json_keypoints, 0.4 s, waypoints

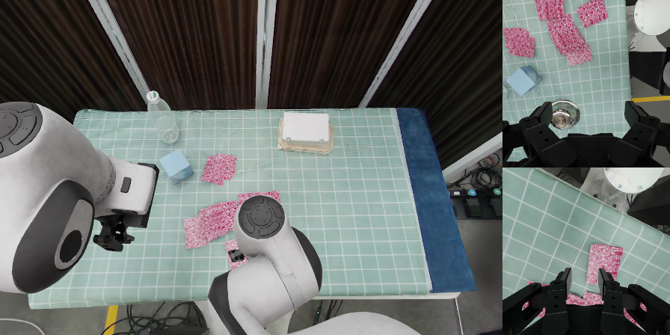R 325 12 125, 0 0 -100, -53 85 0, 33. L 334 250 328, 2 0 -100, -100 -2 -2, 85. Camera 214 13 892, 39 5 -92, 12 -99 0
{"right": {"points": [325.5, 11.7, 245.3, 339.4, -10.3, 125.2, 311.2, 34.6, 125.4]}, "left": {"points": [331.2, 250.4, 448.3, 281.3, 248.9, 327.2, 386.2, 251.0, 329.5]}}

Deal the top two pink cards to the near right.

{"right": {"points": [327.8, 44.5, 205.2, 338.7, 22.6, 85.0, 316.2, 67.4, 85.3]}}
